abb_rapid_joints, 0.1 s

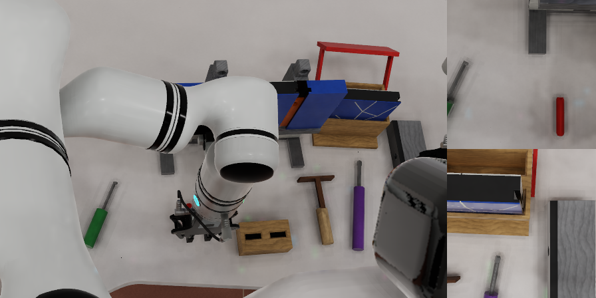R joints 45 64 27 92 80 -56 -134, 287 -291 75, 1 1 -100, -1 -100 -1, 61. L joints -64 -100 158 95 -60 -70 -98, 208 72 58, 0 0 -100, 4 -100 0, 18. Camera -2 201 860, 38 -20 -90, -8 -98 18
T_ROB_R: MoveAbsJ [45.0,63.9,26.6,91.5,79.9,-56.1,-133.9], vmax, fine, tool0;
T_ROB_R: g_MoveTo 61.4;
T_ROB_L: MoveAbsJ [-64.1,-100.3,158.2,94.8,-59.8,-70.4,-98.0], vmax, fine, tool0;
T_ROB_L: g_MoveTo 18.4;

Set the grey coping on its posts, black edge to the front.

T_ROB_R: MoveAbsJ [44.1,63.9,26.6,90.1,80.4,-55.5,-135.8], vmax, fine, tool0;
T_ROB_R: g_MoveTo 61.7;
T_ROB_L: g_MoveTo 18.1;
